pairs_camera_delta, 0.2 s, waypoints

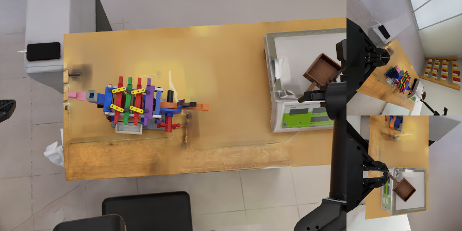R 403 -59 876, -4 -5 100, 100 -8 3, 18. L -452 -28 840, 54 -48 69, 75 64 -14, 0. Camera 1113, 0 -21 -98

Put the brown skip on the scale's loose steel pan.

R: position x=+13 y=-28 z=+18 rotation rx=-0.9 ry=+0.6 rz=+0.8 grip=-18 | L: rotation rx=+0.0 ry=+0.0 rz=+0.1
